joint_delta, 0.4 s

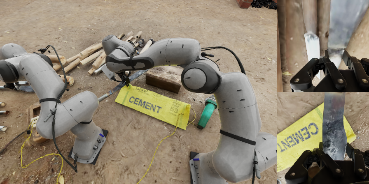R joints 35 51 37 -70 -34 100 115, 383 235 137, -1 -21 -98, 67 72 -16, 61. L joints 58 64 23 -65 -19 135 -27, 222 1124 11, -6 19 -98, -97 -26 0, 41. Camera -175 10 844, 57 13 -81, 24 -97 1

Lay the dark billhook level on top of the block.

R500500500500500500500460 L503506499505500505502459
